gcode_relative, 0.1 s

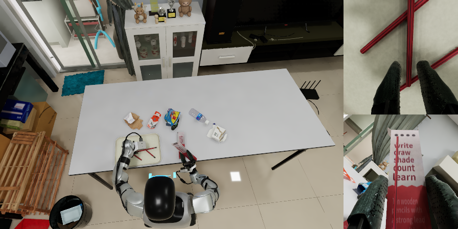R 308 -101 113, 78 38 50, -6 -74 67, 42. L 363 215 33, 21 -8 -97, -96 -18 -19, 18. Camera -101 -13 1185, 54 -2 -84, -3 -100 0

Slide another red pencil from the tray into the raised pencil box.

T1 G91 G1 X0.0 Y0.0 Z0.0 A0.0 B0.0 C0.0 S0.0
T2 G91 G1 X1.0 Y0.1 Z-3.4 A0.0 B0.0 C0.0 S16.9
